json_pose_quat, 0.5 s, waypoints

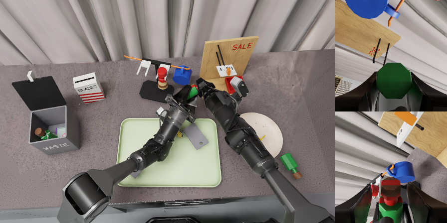R 432 -128 216, 91 29 -30, -11 -52 -85, 48. L 426 -88 190, 81 -54 22, 12 52 85, 36. Camera 17 -8 848, 46 0 -89, -3 -100 -2
{"right": {"position": [0.432, -0.128, 0.216], "rotation": [0.382, -0.745, 0.306, -0.453], "gripper": 0.048}, "left": {"position": [0.426, -0.088, 0.190], "rotation": [0.759, 0.457, 0.427, 0.180], "gripper": 0.036}}

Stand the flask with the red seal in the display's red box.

{"right": {"position": [0.436, -0.131, 0.213], "rotation": [0.376, -0.744, 0.313, -0.455], "gripper": 0.014}, "left": {"gripper": 0.025}}
